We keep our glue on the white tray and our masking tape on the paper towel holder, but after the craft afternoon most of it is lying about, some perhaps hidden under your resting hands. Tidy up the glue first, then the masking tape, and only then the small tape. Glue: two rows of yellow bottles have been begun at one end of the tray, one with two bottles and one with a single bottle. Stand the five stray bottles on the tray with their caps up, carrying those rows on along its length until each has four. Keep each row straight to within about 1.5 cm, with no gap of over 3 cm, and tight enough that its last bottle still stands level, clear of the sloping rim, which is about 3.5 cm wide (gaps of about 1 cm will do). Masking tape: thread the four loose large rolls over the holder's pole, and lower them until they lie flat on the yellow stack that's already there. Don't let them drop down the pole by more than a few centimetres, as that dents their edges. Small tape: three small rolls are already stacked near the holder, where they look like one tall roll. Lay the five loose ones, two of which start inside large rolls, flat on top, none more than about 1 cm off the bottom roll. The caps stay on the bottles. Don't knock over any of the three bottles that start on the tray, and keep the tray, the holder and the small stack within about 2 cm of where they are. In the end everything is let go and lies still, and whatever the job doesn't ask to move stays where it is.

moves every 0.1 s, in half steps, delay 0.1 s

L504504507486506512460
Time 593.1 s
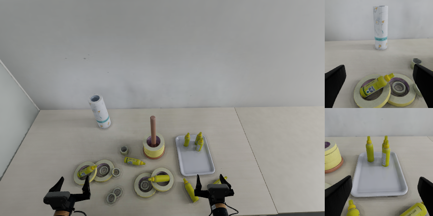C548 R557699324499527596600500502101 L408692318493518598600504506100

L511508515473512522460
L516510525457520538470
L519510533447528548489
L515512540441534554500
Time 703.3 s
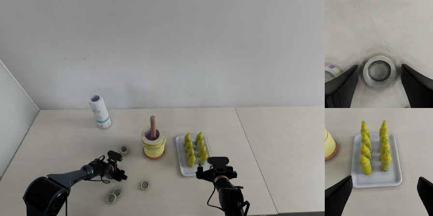C548 R559690332501564576600497501099 L443737340509596525593501464062

L500500500500500500460
L500500500500500500460
L500502500500500500460
L500502500500500500460
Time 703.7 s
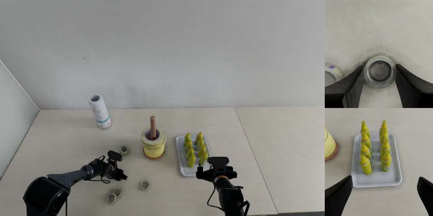C548 R559690332501564576600497501099 L443737340509596525593501464045

L500500500500500500460
L499500498500500500460
L499480498
L499458498
L501428518
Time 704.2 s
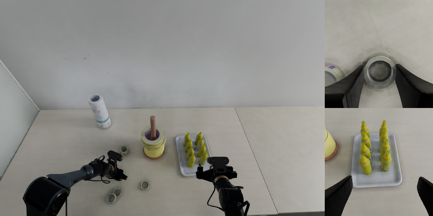C548 R559690332501564576600497501099 L442736339509596525593501464045

L505402541
L507402578
L509412598502504499490
L510440600
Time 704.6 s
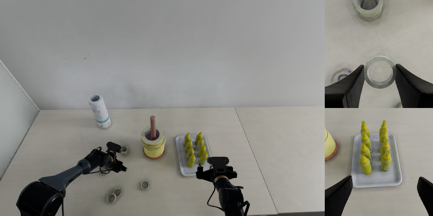C548 R559690332501564576600497501099 L443722351509596527593502464045

L512464592
L513492568
L516508553
L513508527
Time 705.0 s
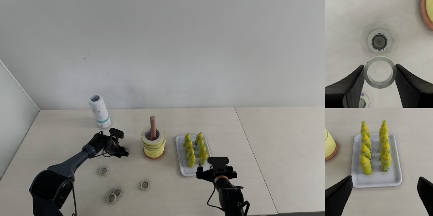C548 R559690332501564576600497501099 L444720364508596526593502463045

L510500510
L506492503
L506490503
L505490502
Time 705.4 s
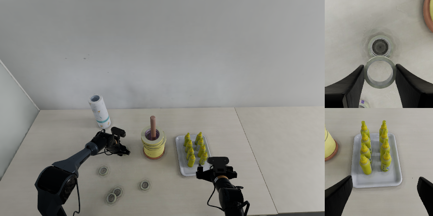C548 R559690332501564576600497501099 L445721366508596526593502463045

L507490501
L504492500
L504494500
L503496501
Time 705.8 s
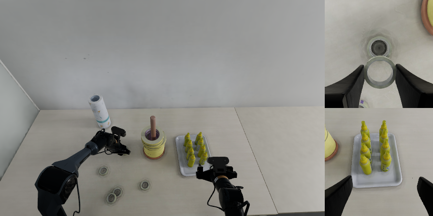C548 R559690332501564576600497501099 L445721366509596525593501463045

hold
hold
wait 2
L507512517499502503490
L514526533496502505490
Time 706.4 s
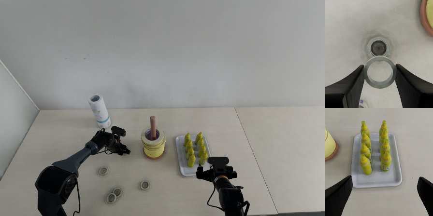C548 R559690332501564576600497501099 L446720367509596525593501463045

L517534539497500506490
L512540534497500506490
L508534518
L505530509
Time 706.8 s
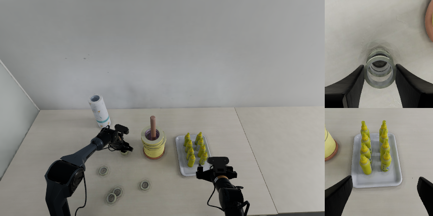C548 R559690332501564576600497501099 L448726372508597523593502463045

L503518505
L504510507
L503506505
L503504505
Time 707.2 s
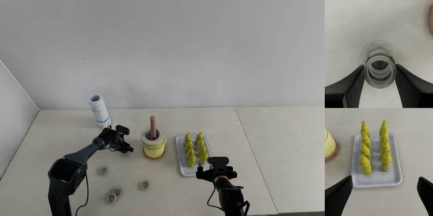C548 R559690332501564576600497501099 L447728372507597522593502463045

L503504505503500501519
L503506505503500501519
L503504505501500502516
L502504503
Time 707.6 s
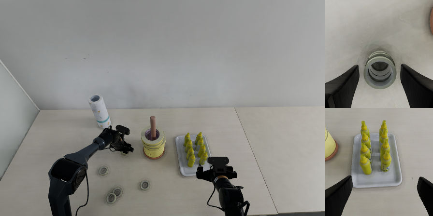C548 R559690332501564576600497501099 L448728373507597523593502463062

L501500502
hold
hold
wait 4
L496474489
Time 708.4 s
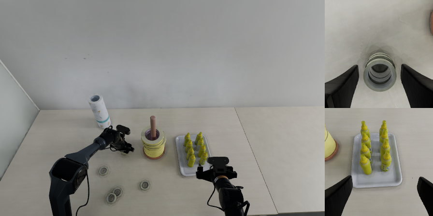C548 R559690332501564576600497501099 L448728373506597523593503463062

L494446481
L461438442
L429440407496500500500
L400470379492500502500
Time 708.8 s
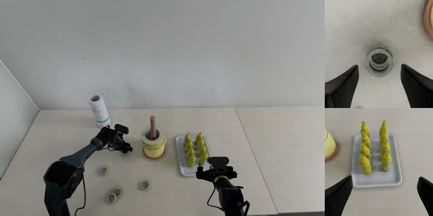C548 R559690332501564576600497501099 L444720366506597524593503463062

L385496367488498502500
L396520375488498502500
L411532389489498501500
L443544427491498500500
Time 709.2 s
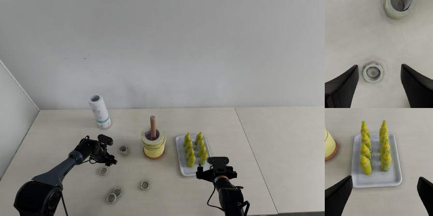C548 R559690332501564576600497501099 L426720346503599516593503464062

L466552455490500499500
L486536478495500498500
L494520490
L499512494
